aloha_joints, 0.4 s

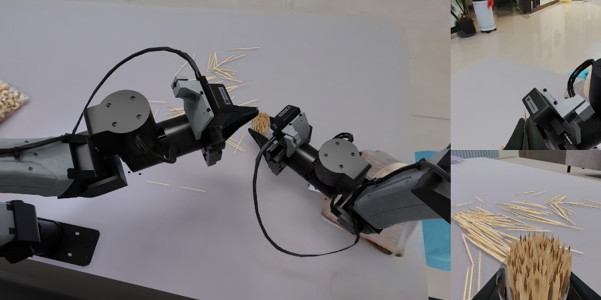R joints 54 131 45 78 -1 0, 295 15 38, 56 81 -14, 82 -57 0, 38. L joints -56 90 35 45 0 3, 251 30 172, 55 -82 -17, -83 -55 -6, 2. Camera 47 -9 550, 34 16 -93, 19 -98 -10
[-0.973, 1.565, 0.610, 0.784, 0.004, 0.060, 0.02, 0.949, 2.287, 0.781, 1.363, -0.018, 0.001, 0.39]

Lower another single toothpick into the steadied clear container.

[-0.901, 1.875, 0.633, 1.216, 0.024, 0.000, 0.02, 0.950, 2.274, 0.776, 1.336, -0.017, 0.000, 0.32]
